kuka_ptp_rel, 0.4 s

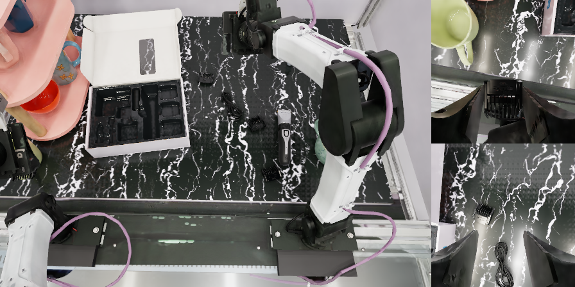R joints 20 109 84 -14 -4 11, 481 -110 157, 70 33 -63, 28 -94 -19, 56. L joints 32 32 45 -71 12 18, 117 352 167, 56 11 -82, 19 -98 0, 45. Camera -103 -67 724, 45 0 -90, 2 -100 1

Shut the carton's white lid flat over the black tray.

R: PTP_REL {A1 6.20, A2 5.53, A3 12.09, A4 -12.54, A5 4.25, A6 7.00}
R: GRIP(56.7)
L: GRIP(0.0)
